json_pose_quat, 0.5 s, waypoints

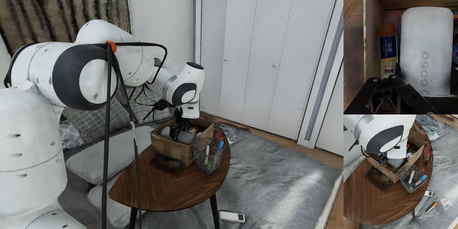R 581 78 76, -1 25 -97, 100 3 0, 65. Camera -38 -365 586, 71 54 -46, 59 -81 -5
{"arm": {"position": [0.581, 0.078, 0.076], "rotation": [0.093, -0.691, -0.712, -0.088], "gripper": 0.065}}

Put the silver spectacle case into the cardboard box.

{"arm": {"position": [0.582, 0.079, 0.076], "rotation": [0.093, -0.694, -0.708, -0.088], "gripper": 0.080}}
